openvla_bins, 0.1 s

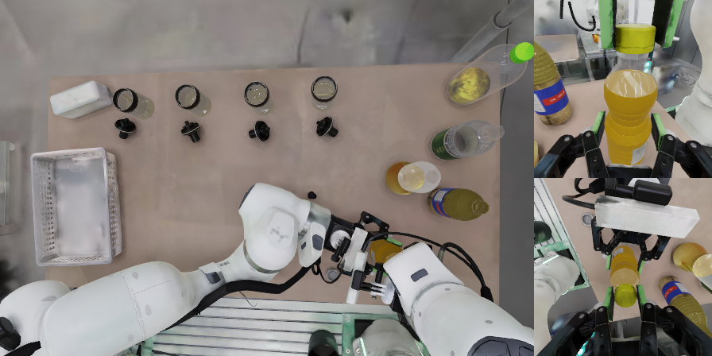R 250 172 620, 12 0 99, 18 -98 -2, 32. L 270 175 730, 91 40 9, -41 91 4, 61. Camera 852, -14 -1 -99

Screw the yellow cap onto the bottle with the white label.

128 128 127 132 128 153 0 128 128 128 128 128 128 67
